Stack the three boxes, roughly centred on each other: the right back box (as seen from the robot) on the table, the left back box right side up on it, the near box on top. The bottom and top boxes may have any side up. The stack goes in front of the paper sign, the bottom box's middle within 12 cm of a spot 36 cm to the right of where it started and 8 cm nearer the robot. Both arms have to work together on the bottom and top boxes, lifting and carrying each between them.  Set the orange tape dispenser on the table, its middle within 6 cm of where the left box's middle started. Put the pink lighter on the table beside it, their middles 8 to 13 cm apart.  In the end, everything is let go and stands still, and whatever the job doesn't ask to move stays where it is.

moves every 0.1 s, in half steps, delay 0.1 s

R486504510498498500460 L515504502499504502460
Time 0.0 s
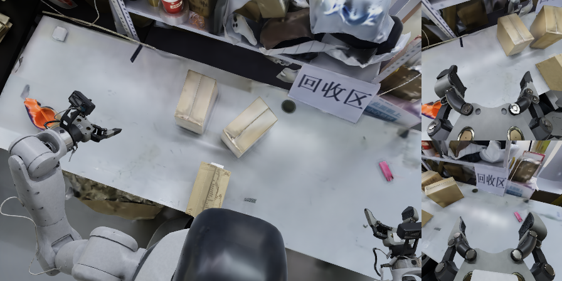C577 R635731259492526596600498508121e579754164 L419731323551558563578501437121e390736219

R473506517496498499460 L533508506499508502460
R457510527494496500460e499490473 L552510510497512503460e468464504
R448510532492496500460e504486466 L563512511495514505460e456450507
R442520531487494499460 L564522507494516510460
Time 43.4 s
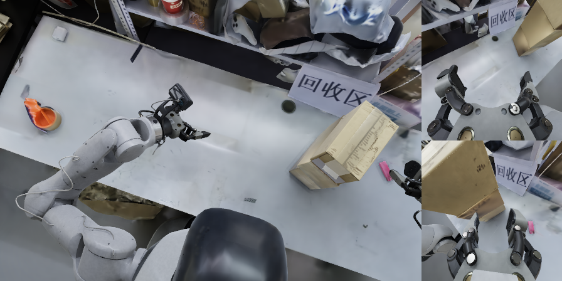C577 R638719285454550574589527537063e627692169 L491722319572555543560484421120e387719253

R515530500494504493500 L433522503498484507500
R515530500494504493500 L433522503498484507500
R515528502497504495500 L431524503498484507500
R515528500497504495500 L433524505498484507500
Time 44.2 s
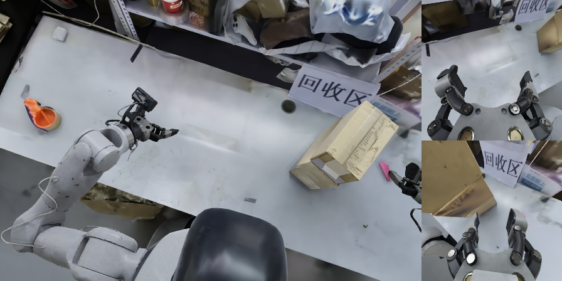C577 R645730285464559572593519531063e627693170 L462731321555562556578487438120e380721233

R515530500495504495500 L433522503495484505500
R513530503495504495500 L432520507497482503500
R513530503497502495500 L433522505497484503500
R513530503497502495500 L431524505495484505500
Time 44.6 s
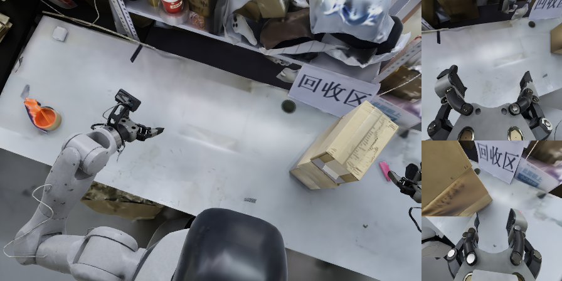C577 R648736286468563571595516528063e627694171 L449735322546566560584488448120e381724225

R513530503495502495500 L431524505495484505500e496492468
R513530503497502495500 L431522505495484503500e494490468
R513530503497502495500 L431524503495484503500
R513530503495502495500 L433522505495484505500
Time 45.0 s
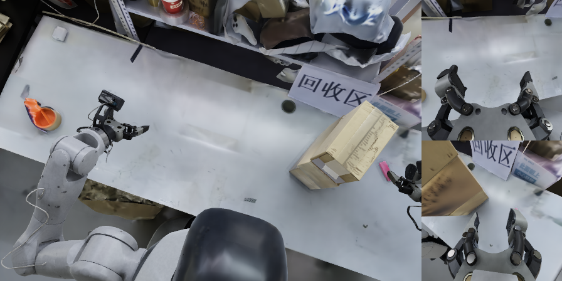C577 R652742286472566570596512527063e627696173 L435740323537569562590490458120e381724219

R513530503495502495500 L433524505495484505500
R513528503497502495500 L431524503495484503500
R513526503497502495500 L433524503495484503500e495486479
R513530503497502495500 L431522505495484503500e491482482
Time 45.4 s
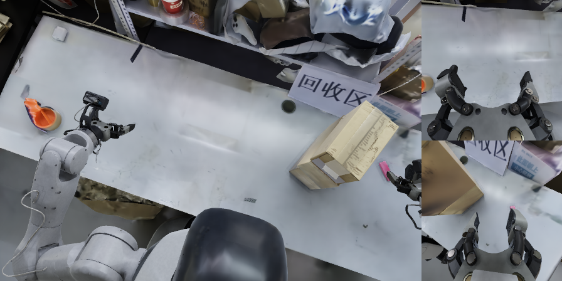C577 R655748286476570568596508525063e627699175 L421744324527572564595491469120e382724214

R514532505497502495500 L431524503495484503500
R513530503497502495500 L433522505495484503500
R513528503497502495500 L433522505495484503500
R513530503495504495500e497524511 L431524505495484503500
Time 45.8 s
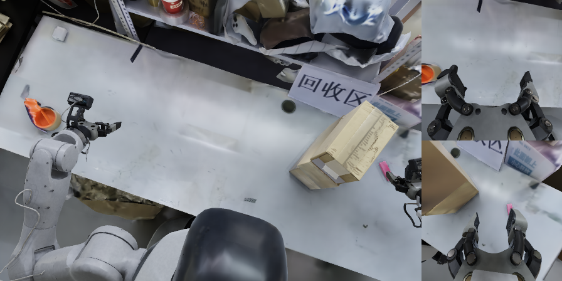C577 R658753286481573566597504524063e627701176 L407749325518575563598493480120e381722212

R511530503497502497500e497526511 L433524503495484503500
R509530504497502497500 L433524505495484503500e491486498
R513532503497502495500 L431524505494482501500e490484501
R514528505497502497500 L433522505492484502500
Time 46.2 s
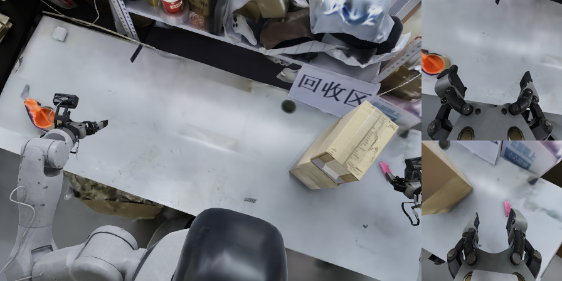C577 R661759287485575564598501522063e627705179 L393754325509578562600494493120e380721211

R513528503497502497500 L433522505495484503500
R513528503497502495500 L431522505495484503500
R511528503497502495500 L433522505494484501500
R512526505497502497500 L434522506494484501500
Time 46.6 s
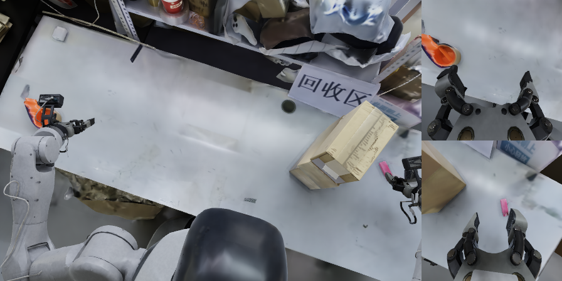C577 R664765287489578562598498520063e627707181 L379759326501581559600496505120e379719212

R512528505499502496500 L434522506494484501500
R512526505499502494500 L436522506494486501500
R513530501497504495500 L434522506494486501500
R513530503497504497500 L432522507494484501500
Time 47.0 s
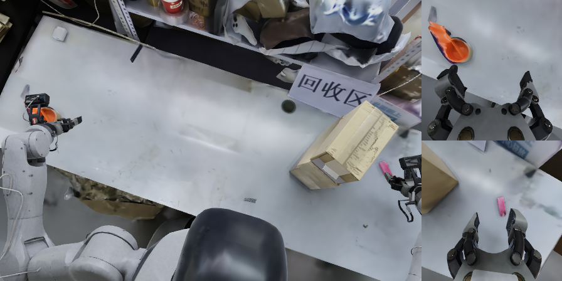C577 R667770287493579560598494519063e626710183 L366764327494584554599497516120e378718216

R513528503497502497500 L436522506494484501500
R512528505497502495500 L436522506494484501500
R512528505 L434522506494484501500
R509526504499502496500 L440520507496486501500
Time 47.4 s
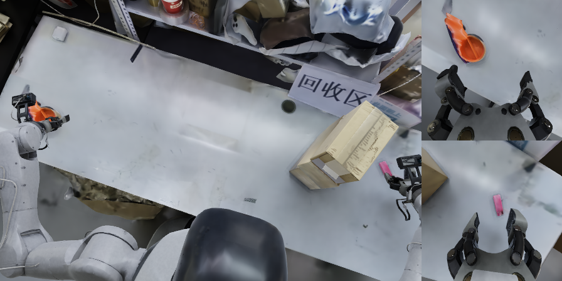C577 R671776287497581558598491517063e625712186 L352769327487586549596499527120e377716220

R507516502 L464512505498492500500
R504514501500502498500 L472510503498494500500
R506516500 L470510505498494499500
R504516501498502499500 L470510505498494499500
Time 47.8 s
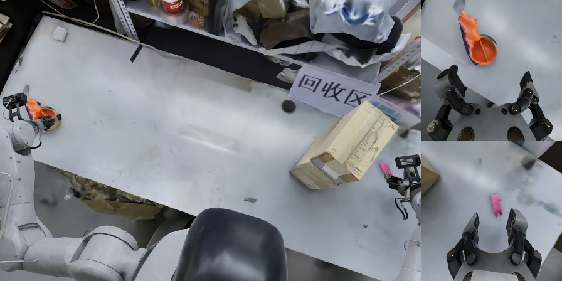C577 R673780288500582558598488516063e625714187 L344772328484587546594500534120e376714224

R502512501 L474506504498494500500
R502508501 L481504505
R504506501 L484502504500496500500
R502504501500500498500 L488502503
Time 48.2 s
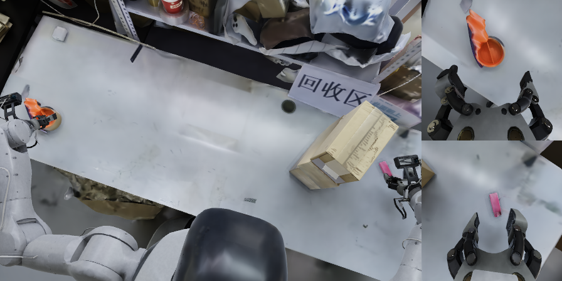C577 R674782287501582557598488515063e624714188 L339774328482588544593500537120e375713227

R500504502 L490502502500498500500
R499504502 L491502504498498500500
R500506502 L491502504
R502506501 L491500504500498500500
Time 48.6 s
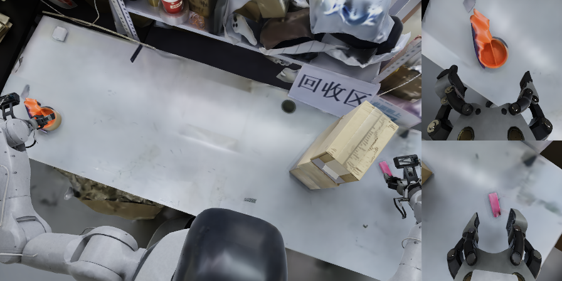C577 R674783288502582557598487515063e624715189 L337775328481588543592501539120e375713228

R500504502 L494500501
L497498503
L499498502
L501498504
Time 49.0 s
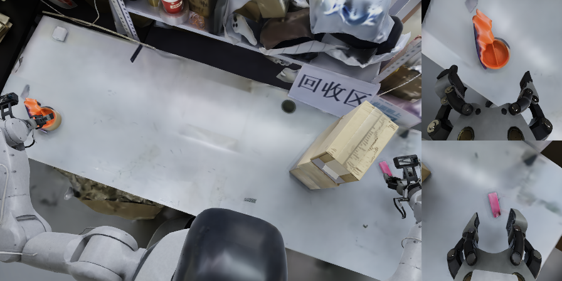C577 R674783288502582557598487515063e624715189 L336775328481589542592501540120e375712229

L501498504
L501496504
hold
hold
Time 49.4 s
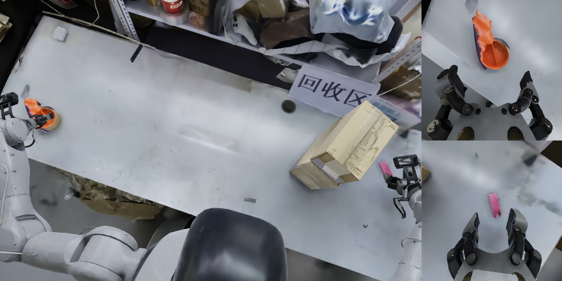C577 R674783288502582557598487515063e624715190 L336775329481588543592501540120e375712230

hold
R508510508500502498500 L498510515502498501500
R516518515 L495522528
R512526522 L493540531502496501500
R510530522500502502500 L492550533505496503500
R503536520 L494558526504496501500
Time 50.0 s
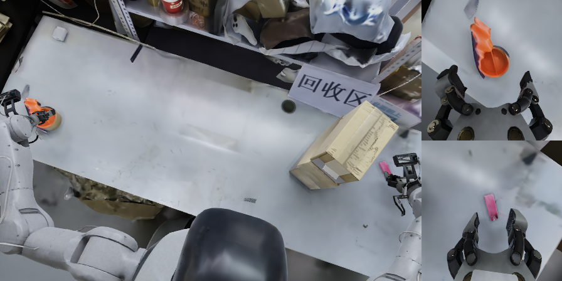C577 R677788290504583556598486515063e623717195 L335780334479587545591501542120e377713234

R501538518 L495562520502496501500
R500536515 L497558513
R499530511 L501550510
R498520509 L500534506
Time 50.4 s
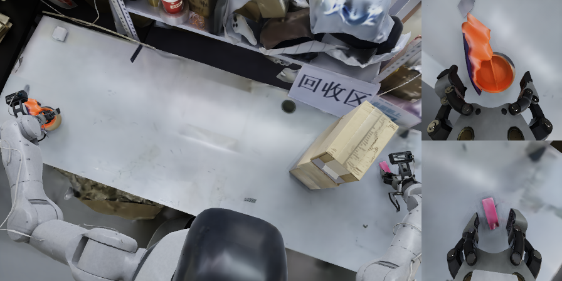C577 R678796293503583556598486514063e620720203 L333792338477586546590501543120e380717241

R499516504 L499526502
R499506504500502500460 L500514502500500500460
R499502502500502500460 L502508500500500498460
R498500500500500500460 L502502500500500500465
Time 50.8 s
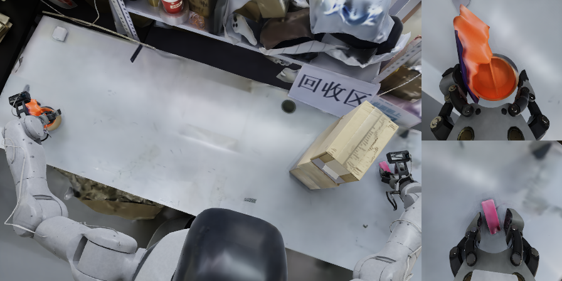C577 R678798294504583556598487513040e619721205 L333795339477586546590501543105e382719243

R501500498500500500477 L501504498500500500471
R501500498500500500482 L501504498500500500471
R501500498500500500482 L501504498500500500471
R502500500500500500482
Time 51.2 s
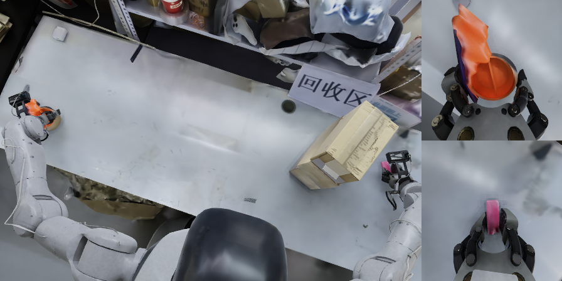C577 R677798294504583556598487513028e619721205 L333795339477585546590501544102e382719243

R502498500 L501502498
hold
R500486500 L501490498
R500476500 L502478500
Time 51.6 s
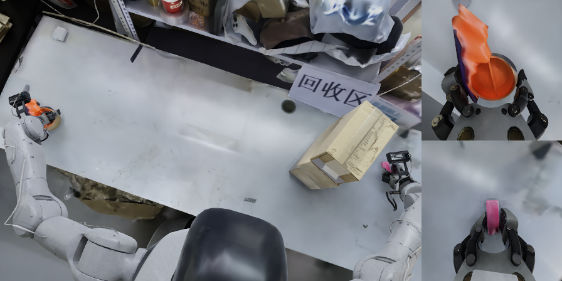C577 R677798294503583556598487514028e619720205 L333795339477586546590501544102e381719243

R502450500 L499448502
R502428500 L495420505
R504448501 L496440507
R504482501 L497476505
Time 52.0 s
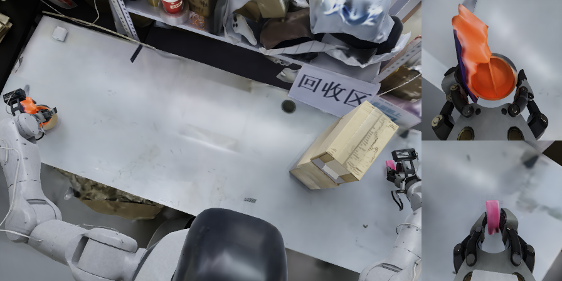C577 R677788294503583556598487514028e621718200 L333786339477586546590500544102e379716240

L498496500
L499494504
L499494504
L499494502
L499494502
L499496502
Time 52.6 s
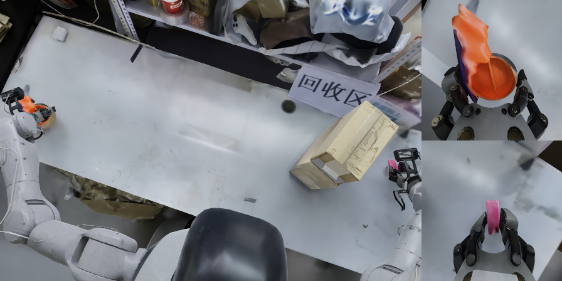C577 R678787294504583556598487514028e622718200 L333785339477586546590501544102e379715240

hold
hold
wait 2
R491500488502496500490 L517496502500506500490
R482498478502492500490 L534492504500510500490
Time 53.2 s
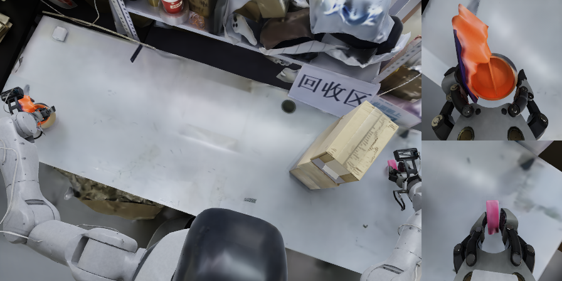C577 R677787294503582556598487514027e622718198 L334785339477586546590501543102e378715239

R474498461502488500490 L555490505500516500490
R466496457502486500490 L569492503500518498490
R481502468500492500490 L545498499500512498490
R482500469502492500490 L543498499500512500490
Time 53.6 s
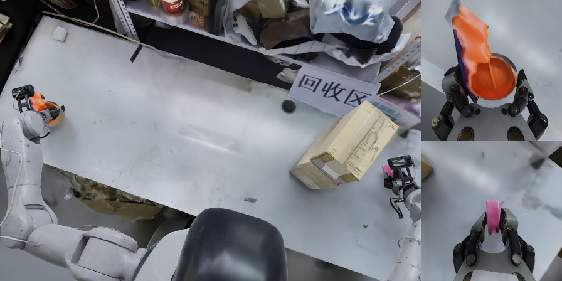C577 R671787288499582558597486521027e624716188 L344782340482586549594501533102e377715236

R469496467504486499490 L560494501500516500490
R466498457500486498490 L573492504500518500490
R462498456500486500490 L571494503500518500490
R458498457502484500490 L573496502500520500490
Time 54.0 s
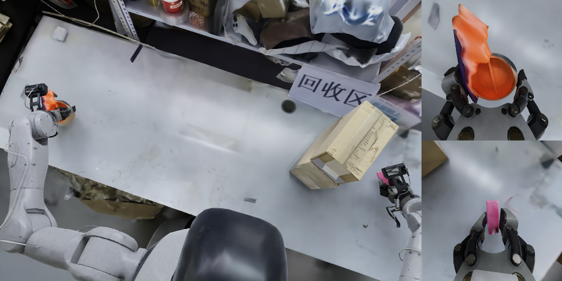C577 R665786282494580559594486529027e625711180 L356781341488586550597501522102e377715233

R460500455501484498490 L571496503500520500490
R457502453501484498490 L571496505498518500490
R455502454500484498490 L573498502498518500490
R456502455500484498490 L573496504500520500490
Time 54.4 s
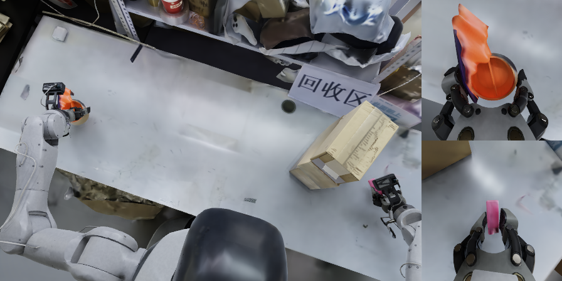C577 R656785275488578561590484539027e626702172 L370780342495586551600501509102e377715233

R455502460500484498490 L571496505500520500490
R453502460500484498490 L571496505500518500490
R451500463501484498490 L574496506500518500490
R449500463501486498490 L574498506500518500490
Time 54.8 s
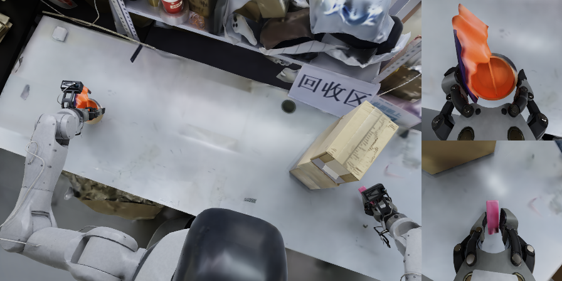C577 R646785268482578560585482549027e627692168 L385779343502586551600501495102e377715234

R448500466500486498490 L574498506500520500490
R447500468500484498490 L571496505500518500490
R446500472501486498490 L571498505500518500490
R444500473501486498490 L574500506502518500490
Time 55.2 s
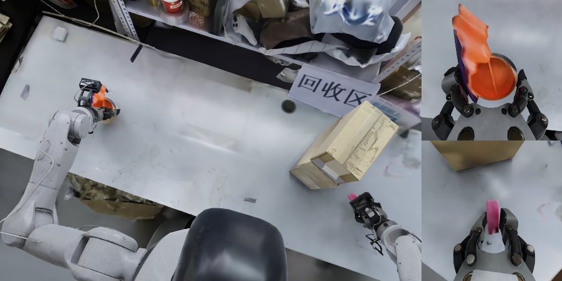C577 R635784262477577560579479557027e626684166 L400779344509586550598501482102e378715237

R444500475502486500490 L574500506502518500490
R443500479502486500490 L576500506500520500490
R442500482501486498490 L576500506500520500490
R440498484501488498490 L574500506500518498490
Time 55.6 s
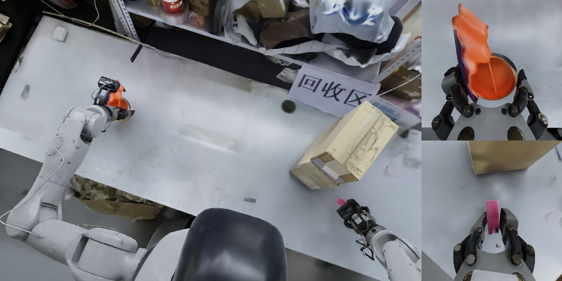C577 R624784258473576559573476564027e625679166 L414779345515586549595501469102e380717241

R439498489501488498490 L576502506500518498490
R438500491501488498490 L576502506502518500490
R440500492501490498490 L576502506502518500490
R439500495500490498490 L578504505500518498490
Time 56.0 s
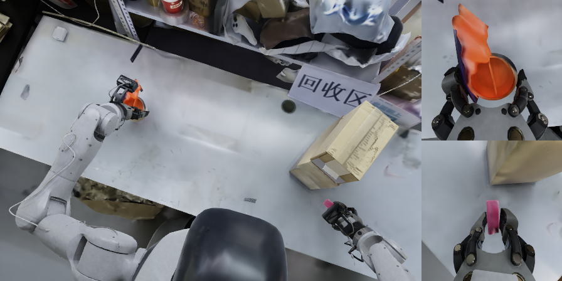C577 R612784257470576558567473569027e625676165 L428780346521586547590501457102e384720246

R438500499500490498490 L578504505500518498490
R439498503501490498490 L574504506500518500490
R438498507502490500490e504506509 L574506506500518500490
R437500512502492500490 L574508508500518498490
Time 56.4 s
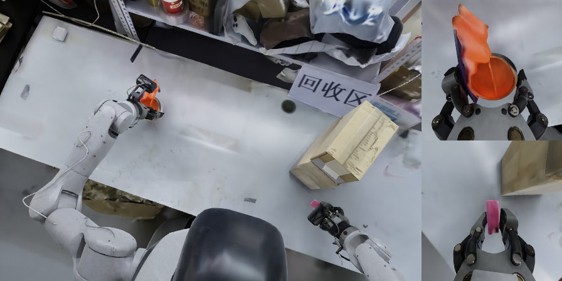C577 R600784257469577556561471574027e625677165 L443781347527586543584501445102e390725252

R438502509501492498490 L574508506500518498490
R437500514501492498490 L572510507500518498490
R438498518502492500490 L576512506500520498490
R437496520502492500490 L573512504500518500490
